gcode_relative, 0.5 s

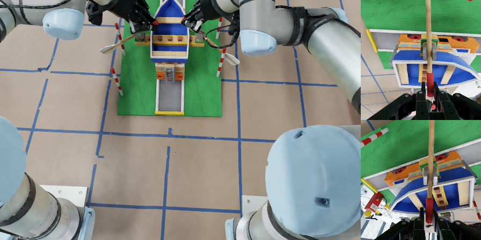R 592 -42 265, 30 54 -78, -94 32 -14, 18. L 570 57 262, 17 -57 -80, 99 9 15, 18. Camera -4 -44 900, 39 1 -92, 5 -100 1

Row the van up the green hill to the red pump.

T1 G91 G1 X4.8 Y-0.6 Z0.7 A-0.1 B-0.1 C-1.8 S18.3
T2 G91 G1 X2.6 Y0.1 Z0.1 A0.3 B0.4 C-1.2 S18.2
